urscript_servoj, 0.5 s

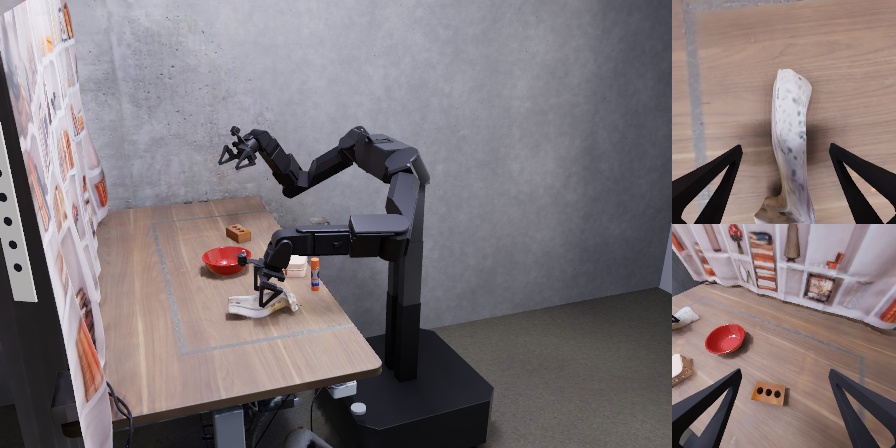R joints -46 39 13 -110 -56 -7 77, 623 -247 280, 80 38 -47, 43 -90 0, 99. L joints 60 -52 -57 70 71 6 -68, 685 416 61, 41 -6 -91, -11 -99 1, 99. Torso joints 80. Base. Camera 1033 1903 829, -34 -88 -34, -93 36 0
servoj([-0.8106, 0.6866, 0.2335, -1.9266, -0.9788, -0.1195, 1.3487]) # right
rq_move(3) # right
servoj([1.0529, -0.9122, -0.9887, 1.2228, 1.2347, 0.1021, -1.1850]) # left
rq_move(2) # left
set_torso([0.080])
set_base([0.000, 0.000, 0.0000])

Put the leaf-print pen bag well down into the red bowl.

servoj([1.0479, -0.8927, -0.9946, 1.1823, 1.2276, 0.0850, -1.1619]) # left
set_base([0.000, 0.000, 0.0001])
